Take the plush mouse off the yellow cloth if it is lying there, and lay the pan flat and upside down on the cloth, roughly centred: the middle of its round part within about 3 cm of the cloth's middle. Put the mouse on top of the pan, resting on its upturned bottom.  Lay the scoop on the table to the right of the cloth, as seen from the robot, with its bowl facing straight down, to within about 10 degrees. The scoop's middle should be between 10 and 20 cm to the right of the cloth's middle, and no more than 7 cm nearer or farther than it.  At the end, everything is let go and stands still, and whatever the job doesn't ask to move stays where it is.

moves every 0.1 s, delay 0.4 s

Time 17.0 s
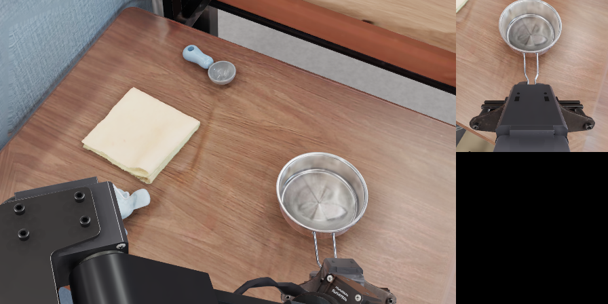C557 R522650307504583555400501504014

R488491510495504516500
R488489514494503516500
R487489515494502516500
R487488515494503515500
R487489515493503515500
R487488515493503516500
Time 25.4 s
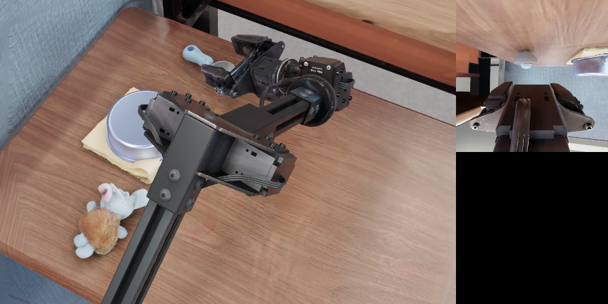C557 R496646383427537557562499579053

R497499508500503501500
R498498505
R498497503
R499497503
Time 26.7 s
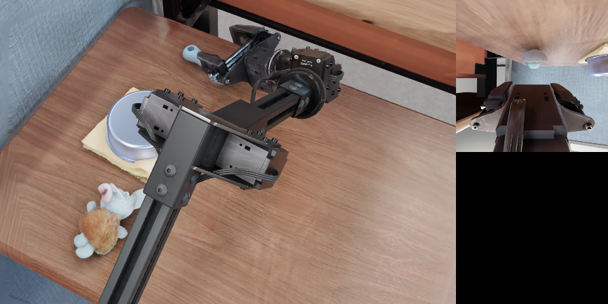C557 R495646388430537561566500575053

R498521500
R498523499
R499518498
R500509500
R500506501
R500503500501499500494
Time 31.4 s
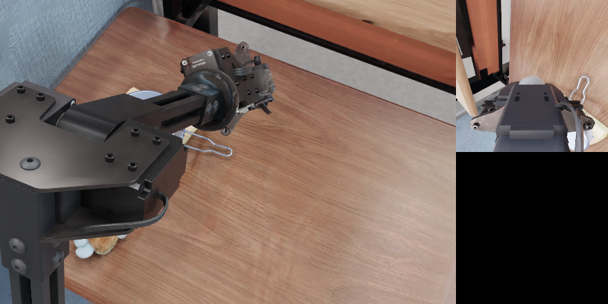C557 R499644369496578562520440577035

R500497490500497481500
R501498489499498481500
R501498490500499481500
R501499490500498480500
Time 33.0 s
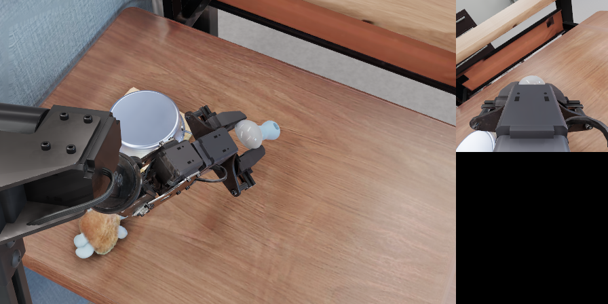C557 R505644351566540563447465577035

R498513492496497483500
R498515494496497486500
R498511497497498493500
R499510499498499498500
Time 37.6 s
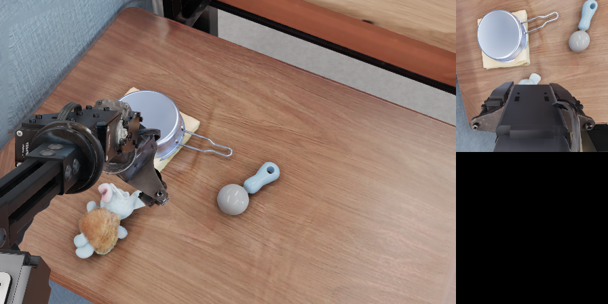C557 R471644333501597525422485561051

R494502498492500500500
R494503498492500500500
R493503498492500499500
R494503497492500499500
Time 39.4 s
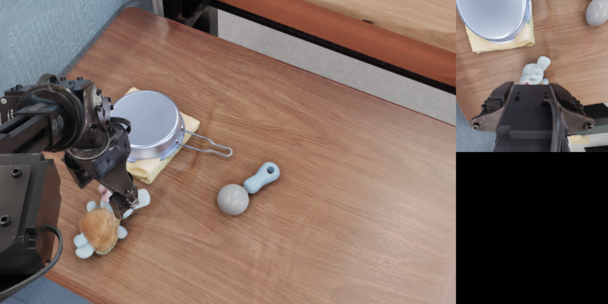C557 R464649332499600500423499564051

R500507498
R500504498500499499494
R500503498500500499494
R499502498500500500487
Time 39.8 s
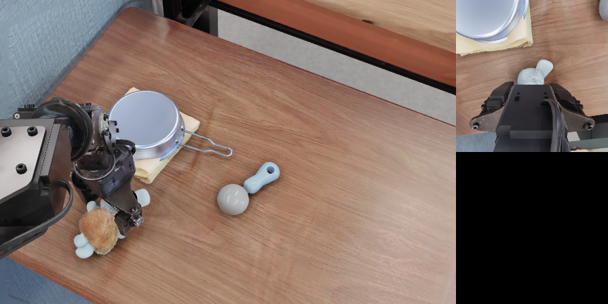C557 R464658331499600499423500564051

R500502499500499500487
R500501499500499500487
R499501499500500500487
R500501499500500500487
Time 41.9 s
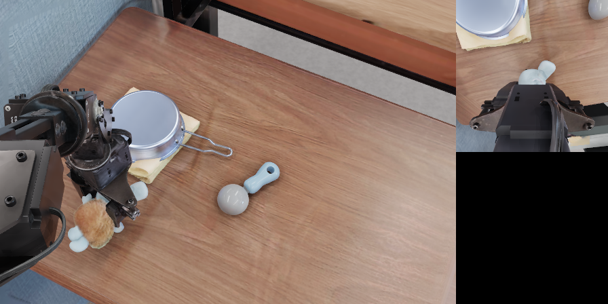C557 R464653330499600497423501564039

R506488527
R508487533501498500500
R510492531499498499500
R511495532499498499500
R510496532
R511500531499499500500
R510503529499498501500
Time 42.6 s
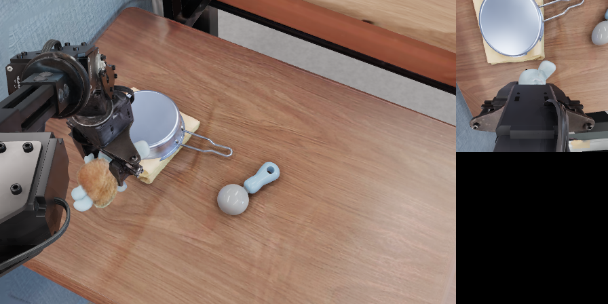C557 R464647339499600500421499561039

R510505525
R508506516499500500500
R505511511499499500500
R504513508
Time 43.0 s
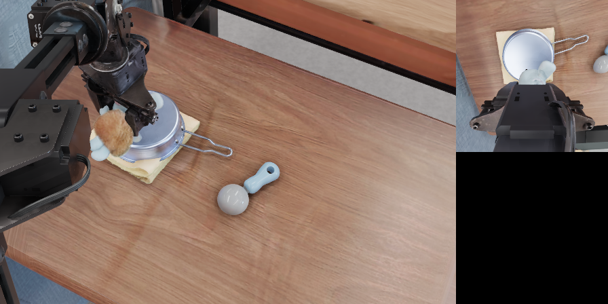C557 R468643354500600501419500558039

R504514506
R504512505
R503511503
R502512501
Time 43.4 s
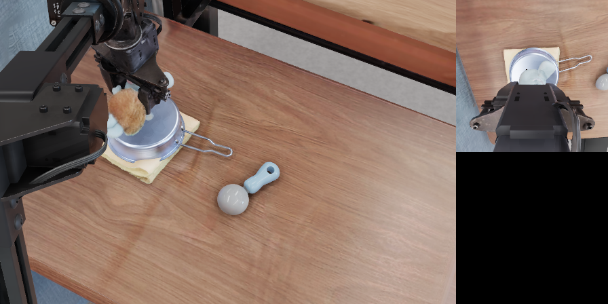C557 R470644361501600501417500556039

R502512500
R502509500
R502509499
R502509500
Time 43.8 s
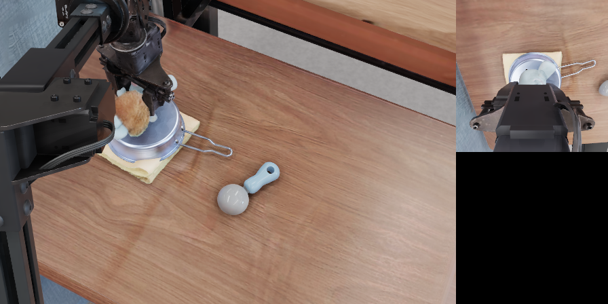C557 R471647362501600499417501556039

R502509499499500501515
R502506499499500501515
R502505499500500501510
R502505499
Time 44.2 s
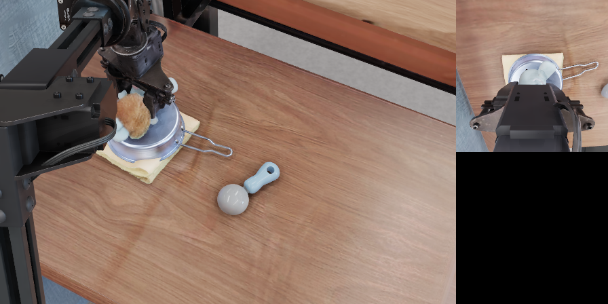C557 R471649363501600500417501556039

R502505500
R502504500
R501503499
R500503499
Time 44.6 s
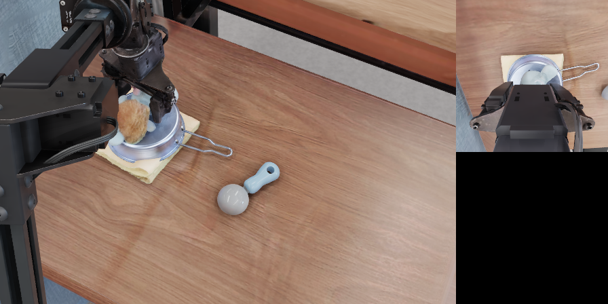C557 R471650363501600499417501555053

R500502500
hold
hold
hold
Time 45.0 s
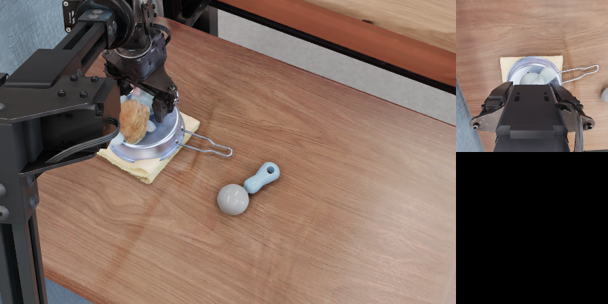C557 R472650363501600500417501556053

hold
R500482499
R500464500
R500455497
R500449496
R499453487
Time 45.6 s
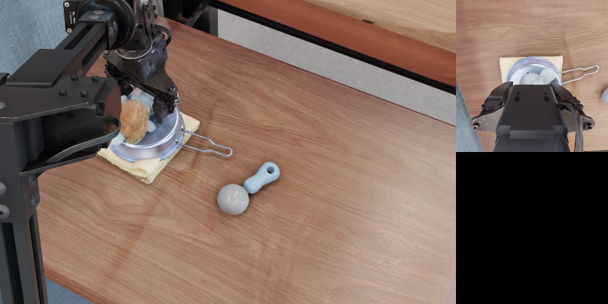C557 R472651363501600499417501556053

R501455481
R500472487
R500488494
R500498497
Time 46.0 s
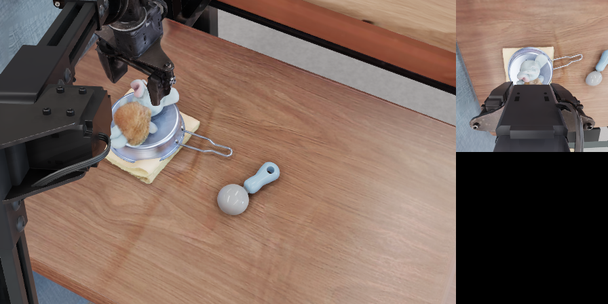C557 R472639360500600497417502556053

R500498498
R499498498
hold
hold
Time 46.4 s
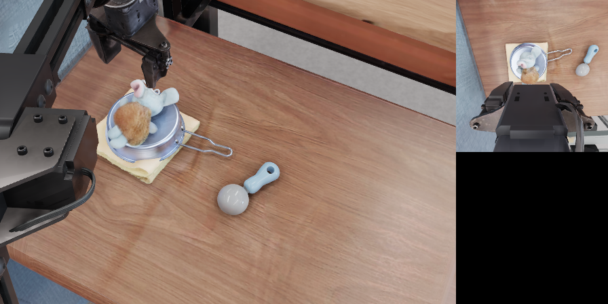C557 R472627357501600501417500556053

hold
hold
R512507497500503500500
R524515493499506500500
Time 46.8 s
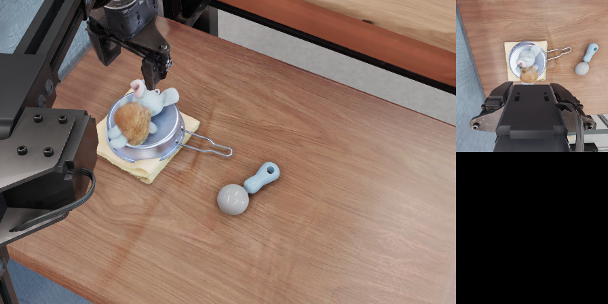C557 R472627356501600500417501556053

R532520491499508500500
R522513495500505500500
R521514494500505500495
R526518494501507500495
R531521492500508500500
R522515494500506500500
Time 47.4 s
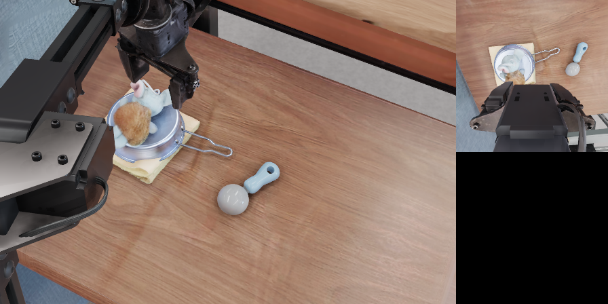C557 R480631353500600497421502561053

R521517493499505500500
R525520493500506499500
R527523491500507500500
R520517492499506500500
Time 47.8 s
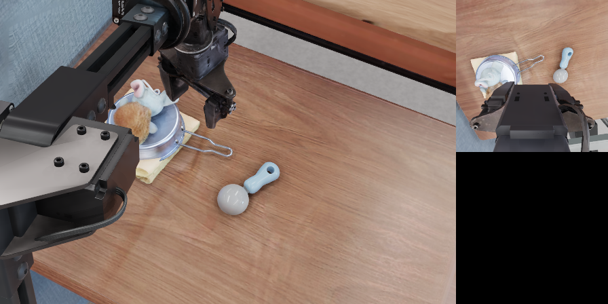C557 R490636351501600498426502567049

R516515494500505500500
R514516495500504500500
R514516494499504500500
R512513495500504500500
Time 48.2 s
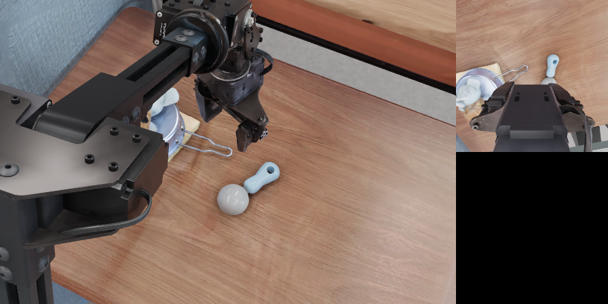C557 R498642348501600498431502572049

R509511497
R507510497500502500500
R506509498
R507508498500502500500
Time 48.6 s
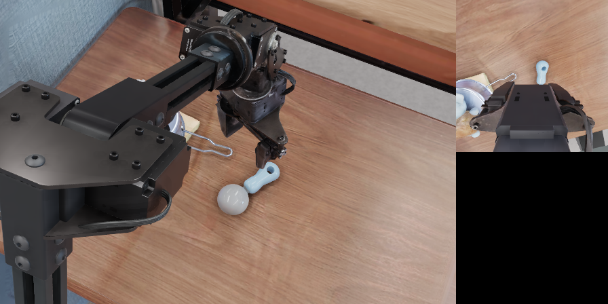C557 R503646347501600498435502576049

R507509498
R507508498501502500500
R504506499
R502505499
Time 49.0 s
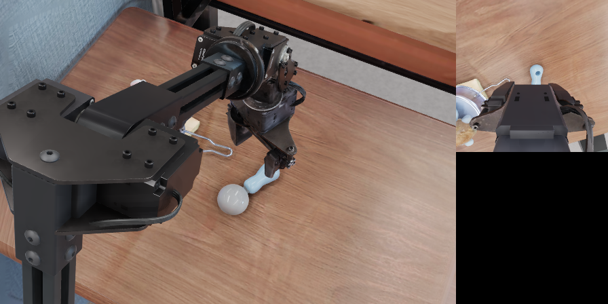C557 R506649345501600498437502577049

R500504500
R501503500
R500503500
R500504500
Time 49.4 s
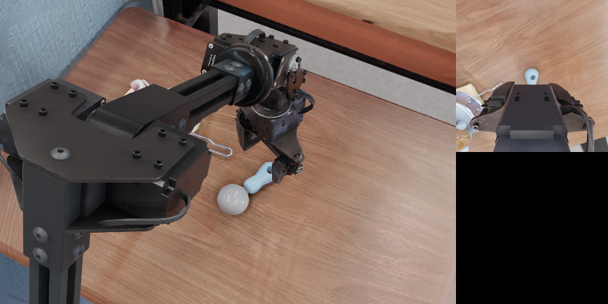C557 R508651345501600498438502579049

R500502500
hold
hold
hold
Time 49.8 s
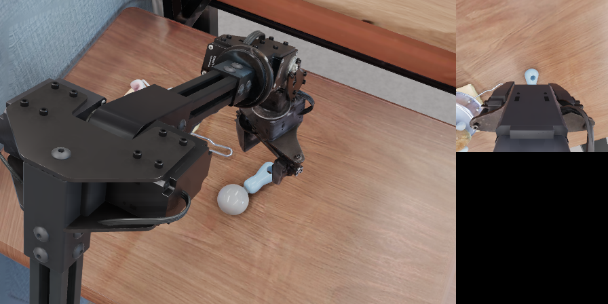C557 R508651345501600498438502579049

R499512500
R497524500
R497523498
R497517499
R499509501
R499506500
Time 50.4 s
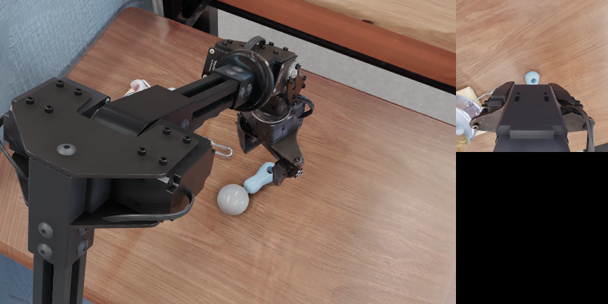C557 R508654345501600500438501579049

R499503500499500501494
R499501500499500501494
R499500501500500500488
R499499501500500500488
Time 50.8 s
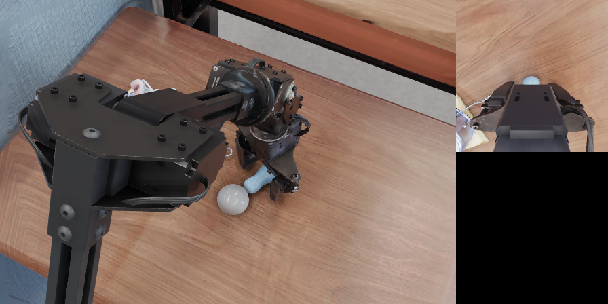C557 R508661344501600499438502579049

R499499501500500500488
R499499501500500500488
R500499501500500500488
R500499501500500500488
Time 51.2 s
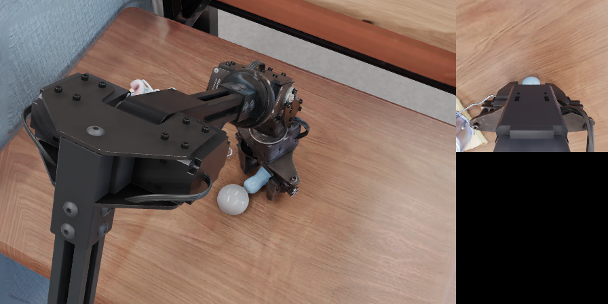C557 R507661344500600498438502579037

R500500500500500500488
R500500500500500500494
R500500500500500500494
R501482502500500500494
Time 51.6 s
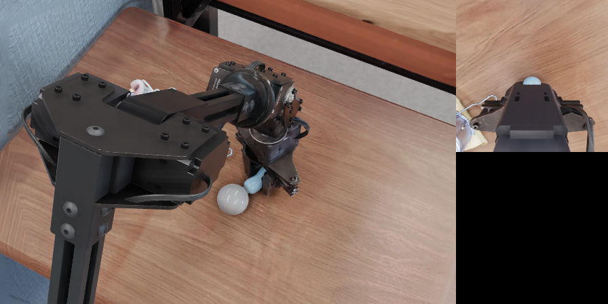C557 R507661344500600498438502579022

R501463503500500500504
R502472503
R503485505503500498500
R500496501
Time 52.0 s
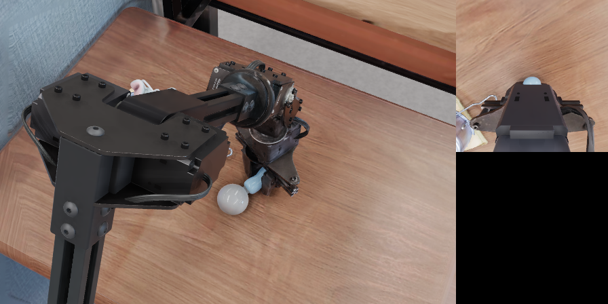C557 R507661344500600497438502579022

hold
hold
hold
R501505498
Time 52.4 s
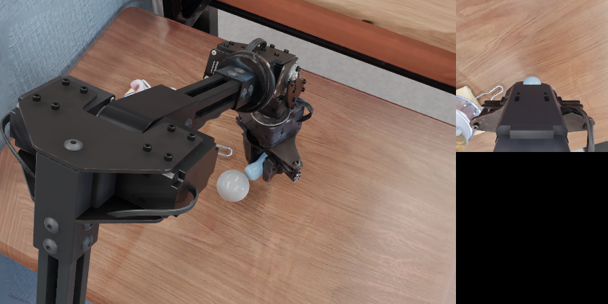C557 R507654344500600497438502579022

R501510498
R501511498
R501511499
R500512498
R500511498
R500510498
R501510499
R500509499
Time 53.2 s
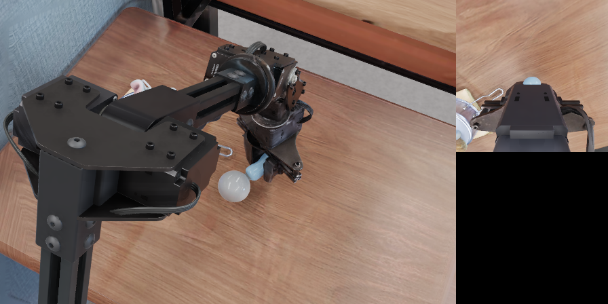C557 R508655345500600499438501579022

R500507499500499500517
R500504499500499500517
R500503498500500500511
R500503498
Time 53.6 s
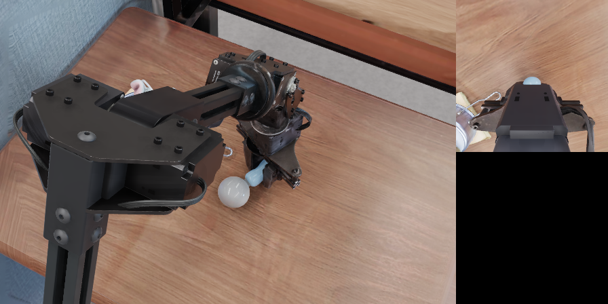C557 R508659345500600498438501579022

R500503498
R501503499
R501502499
hold
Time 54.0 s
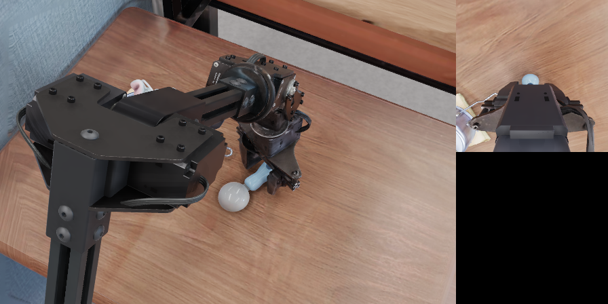C557 R508659345500600498438501579038

hold
hold
hold
R500484500
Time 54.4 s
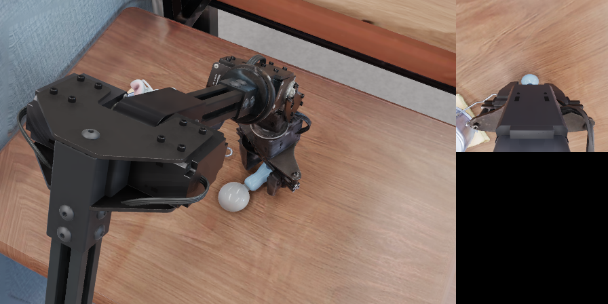C557 R508660345501600499439501579038

R500468499
R499458497500500500506
R497454495501500499506
R495457489502500499515
R492460484502500499512
R495475488501500499507
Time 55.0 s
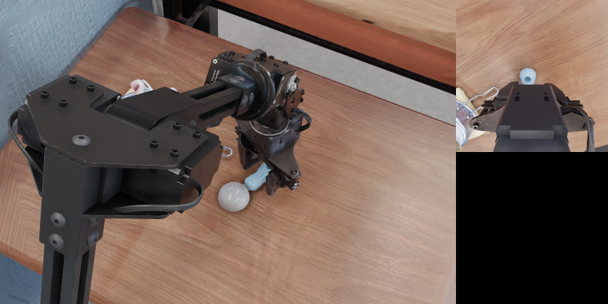C557 R507657343499600496438503579038

R498489496
R500497499
R499498498
R500497498
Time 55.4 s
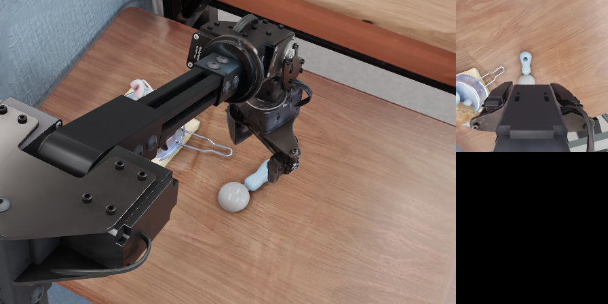C557 R505640340500600499439501579054

R499497499
R500498500
hold
hold
hold
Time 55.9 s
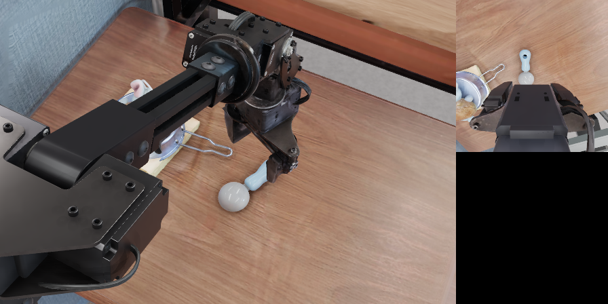C557 R505639339500600499439501579055

hold
hold
hold
hold
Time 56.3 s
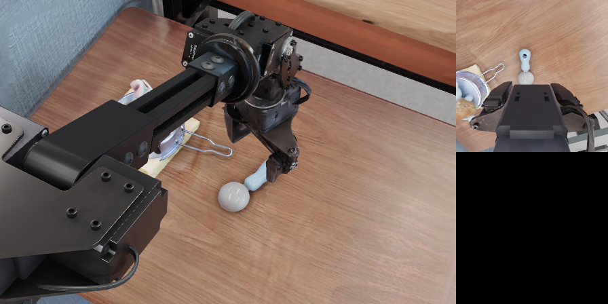C557 R505639339500600499439501579055

hold
hold
hold
hold
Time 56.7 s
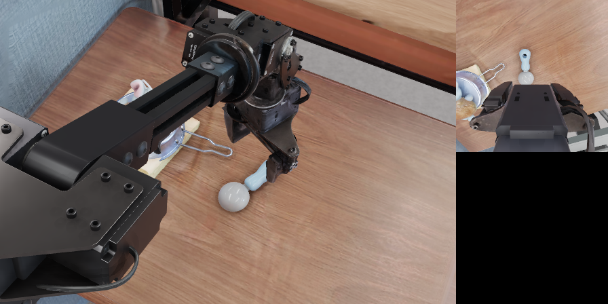C557 R505639339500600499439501579055

hold
hold
hold
hold
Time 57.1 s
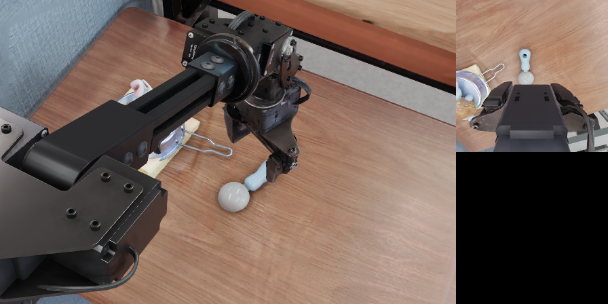C557 R505639339500600499439501579055

done
